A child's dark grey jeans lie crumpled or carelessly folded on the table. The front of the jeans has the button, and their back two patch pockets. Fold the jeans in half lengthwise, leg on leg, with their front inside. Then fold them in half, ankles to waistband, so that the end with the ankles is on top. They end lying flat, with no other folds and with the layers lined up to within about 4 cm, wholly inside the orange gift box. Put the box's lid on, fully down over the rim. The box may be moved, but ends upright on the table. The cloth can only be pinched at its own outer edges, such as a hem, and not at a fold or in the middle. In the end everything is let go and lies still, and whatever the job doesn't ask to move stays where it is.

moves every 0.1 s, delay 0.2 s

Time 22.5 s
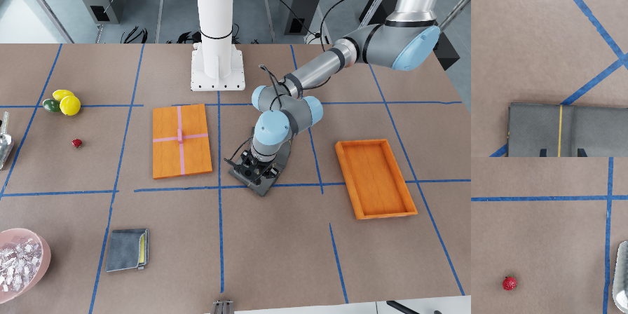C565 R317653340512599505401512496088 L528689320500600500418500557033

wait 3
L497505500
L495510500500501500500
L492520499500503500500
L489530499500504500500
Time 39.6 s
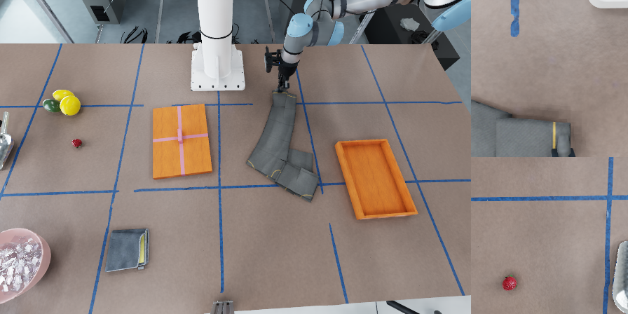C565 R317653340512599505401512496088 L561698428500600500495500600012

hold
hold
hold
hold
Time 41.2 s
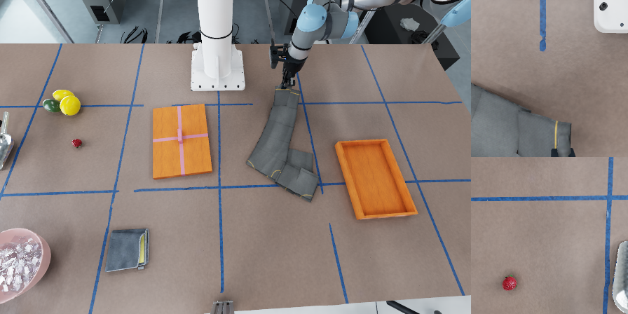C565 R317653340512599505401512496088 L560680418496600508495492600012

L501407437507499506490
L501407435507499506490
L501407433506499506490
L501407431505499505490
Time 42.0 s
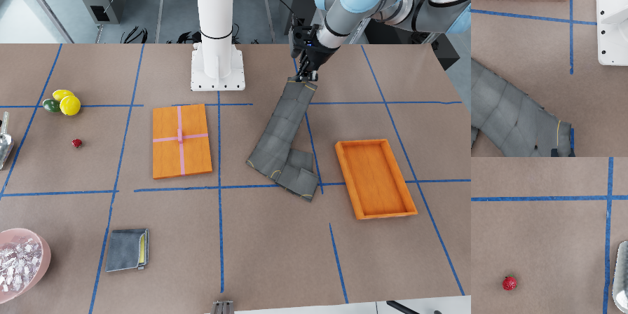C565 R317653340512599505401512496088 L560638387487597519495480598012

L501410426501498504490
L501411426500497504490
L501411425499497504490
L501412425498497503490
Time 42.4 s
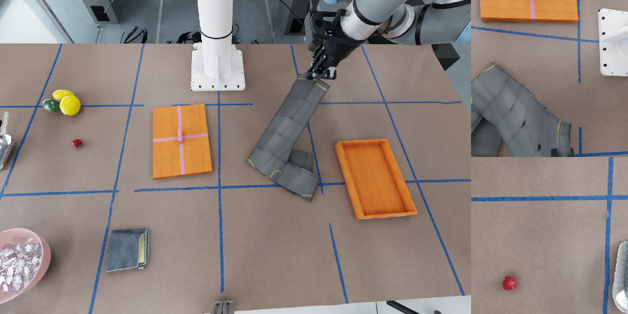C565 R317653340512599505401512496088 L560617370484596521494477597012

L501412424497497503490
L502413423496497502490
L502413422495496502490
L502414422494496502490
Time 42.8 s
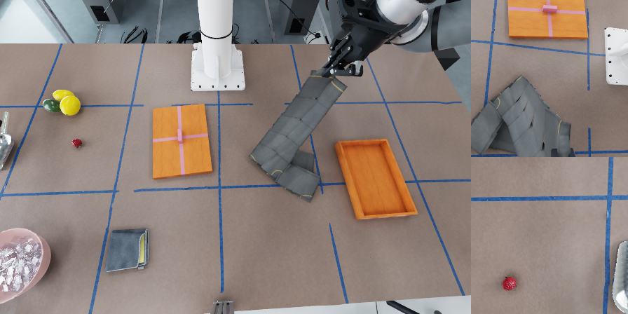C565 R317653340512599505401512496088 L560597352481596520492478597012

L502417420494496501490
L502420418494496501490
L502425415494496501490
L502429413495497501490
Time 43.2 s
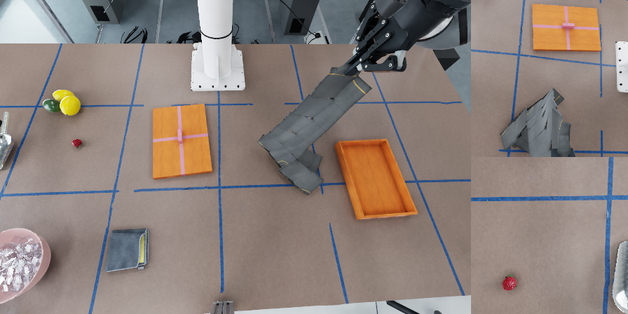C565 R317653340512599505401512496088 L561577333479597515490483598012

L502434411495497501490
L502439409495497500490
L502446412496497500490
L502452415496497500490
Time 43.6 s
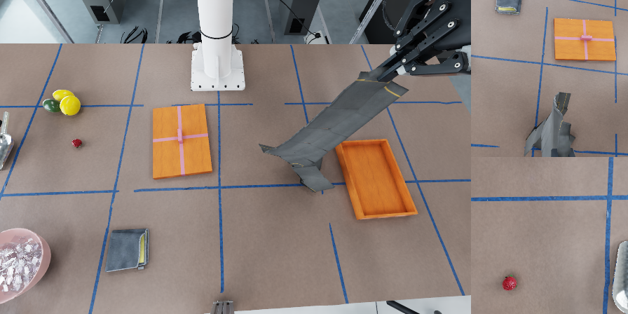C565 R317653340512599505401512496088 L561560312478597510487487598012

L503461423497498500490
L503467429497498500490
L502474440
L502479448
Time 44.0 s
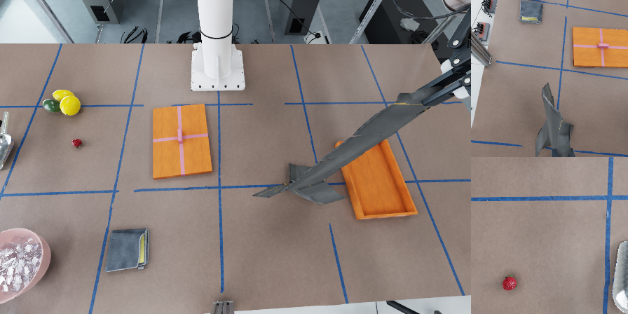C565 R317653340512599505401512496088 L561549291478597507485489598012

L502484460
L502487469
L502491480
L501493488
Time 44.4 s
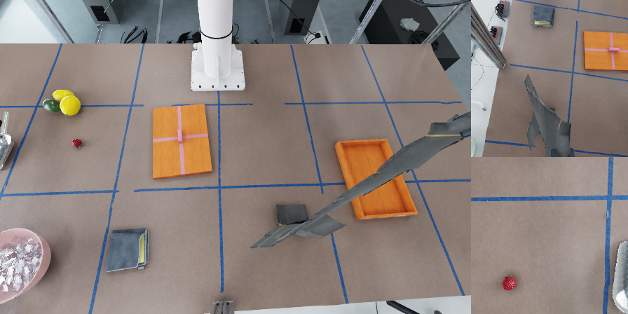C565 R317653340512599505401512496088 L561544278478597506484491598012

L501495494
L501496497
L501497498
L501497499
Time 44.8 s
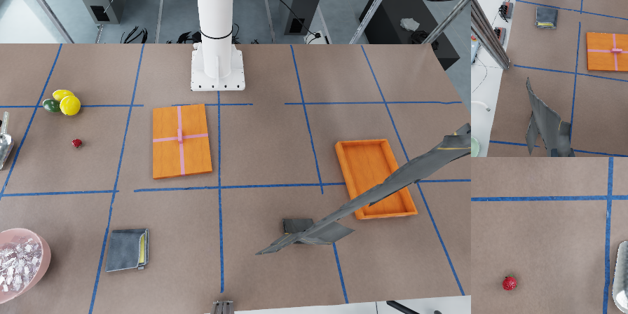C565 R317653340512599505401512496088 L561543275478597506484491598012

L501498499
hold
hold
hold
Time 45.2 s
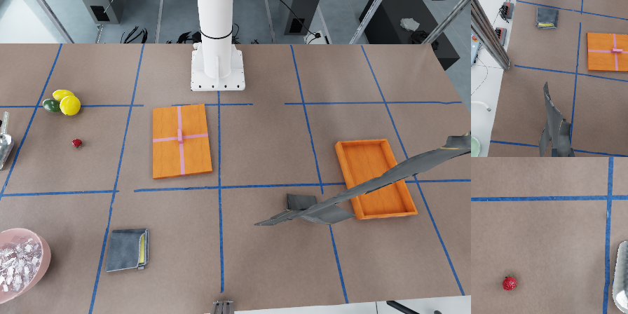C565 R317653340512599505401512496088 L561542274478597505484491598012

hold
hold
hold
hold
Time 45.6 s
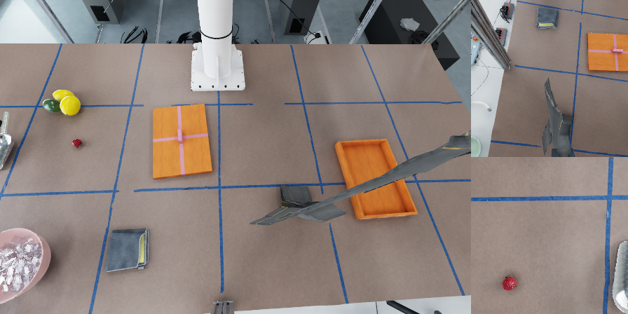C565 R317653340512599505401512496088 L562542274478597505484491598011

hold
hold
hold
hold
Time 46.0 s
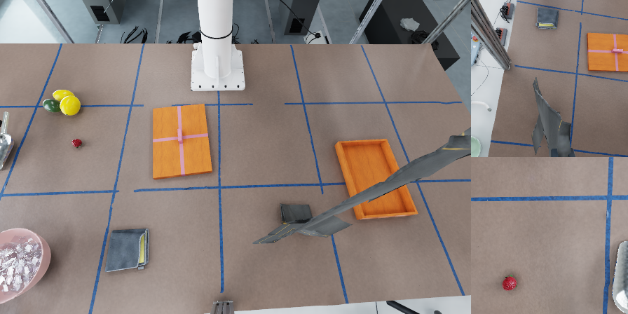C565 R317653340512599505401512496088 L562542274478597505484491598011

hold
hold
hold
hold
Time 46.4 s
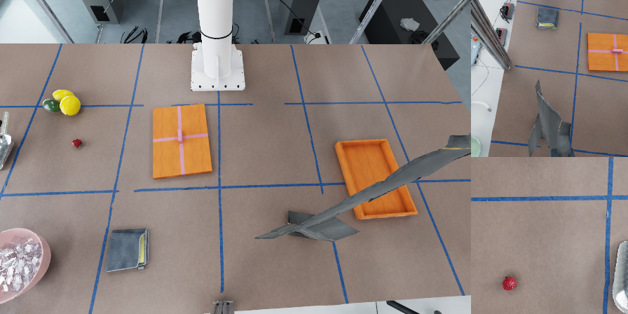C565 R317653340512599505401512496088 L562542274478597505484491598011

hold
hold
hold
hold
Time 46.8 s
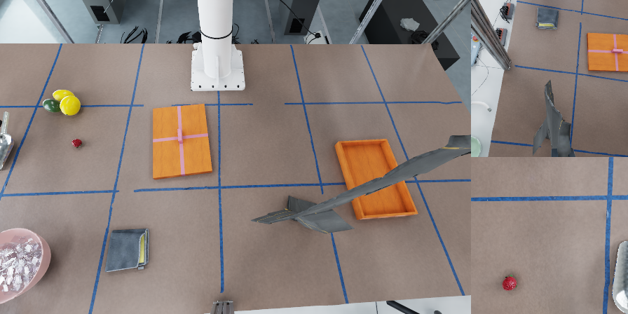C565 R317653340512599505401512496088 L562542274478597505484491598011

hold
hold
hold
hold
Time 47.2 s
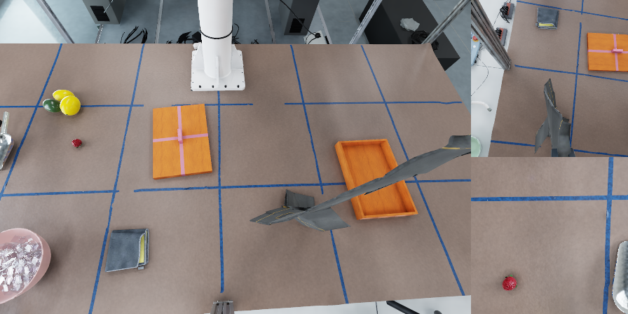C565 R317653340512599505401512496088 L562542274478597505484491598011

hold
hold
hold
hold
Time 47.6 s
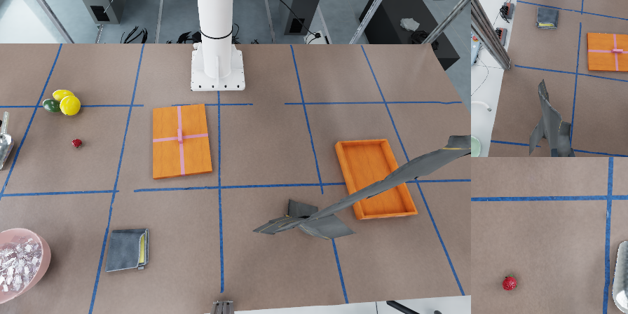C565 R317653340512599505401512496088 L562542274478597505484491598011

hold
hold
hold
hold
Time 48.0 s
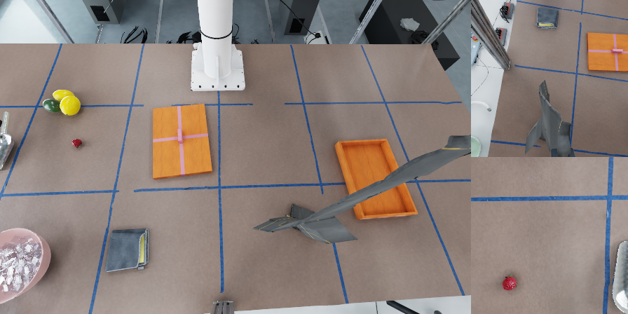C565 R317653340512599505401512496088 L562542274478597505484491598011

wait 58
L500500504499499500490
L500500507
L500501517
L501502524498499500490
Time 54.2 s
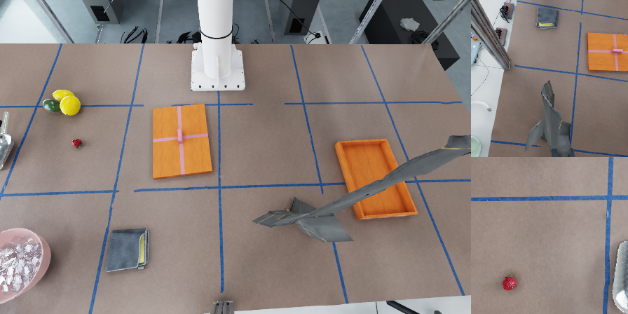C565 R317653340512599505401512496088 L561542274478597505484491598011

L500504537
L500505547498499499490
L500508558
L500510566498499499490
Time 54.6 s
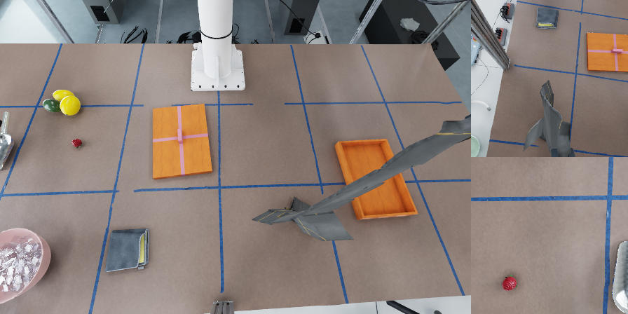C565 R317653340512599505401512496088 L562542280478597503483493598011

L500513571
L499515574
L499518575
L499521575
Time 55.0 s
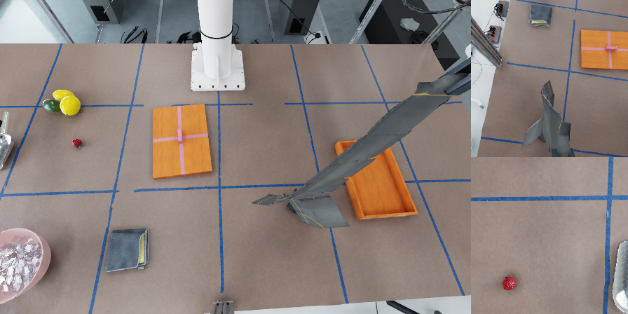C565 R317653340512599505401512496088 L561544294479598501482495598011

L499523575
L500526574
L500526571
L500526567
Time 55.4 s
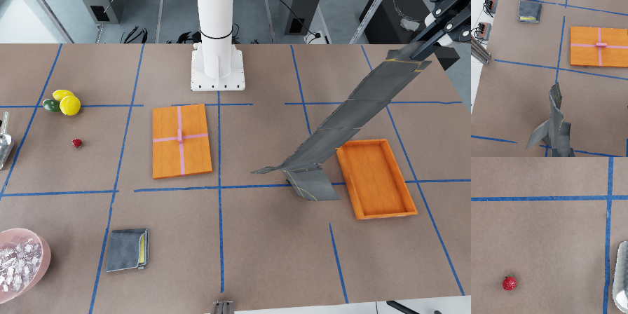C565 R317653340512599505401512496088 L561548312479598501482495598011

L500523558
L500521551
L500517539
L500513530
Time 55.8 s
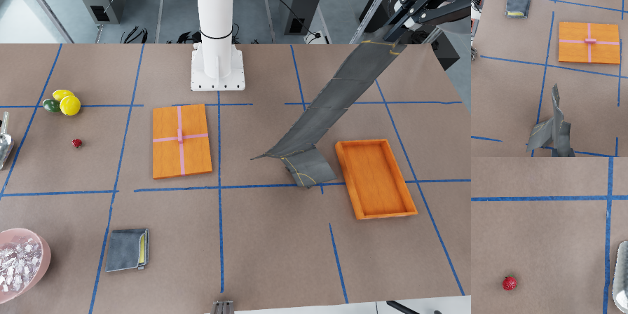C565 R317653340512599505401512496088 L561554328479598501482495598011

L500509520
L500506512
L500503507
L500502503
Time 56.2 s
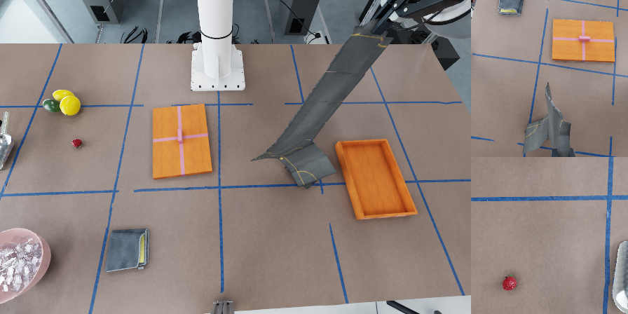C565 R317653340512599505401512496088 L561557336479598501482495598011

L500501502
hold
hold
hold
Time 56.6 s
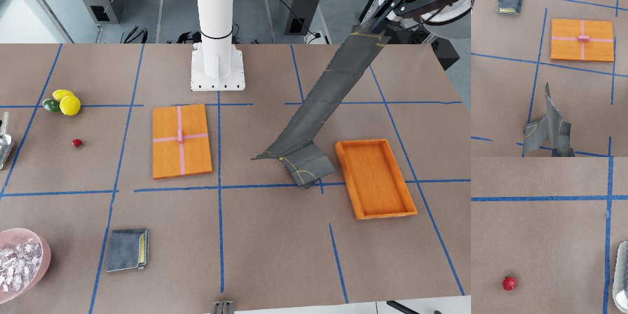C565 R317653340512599505401512496088 L560558337479598501482495598011

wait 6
L500502502
L500504505
L501509513
L501513519
L501519529
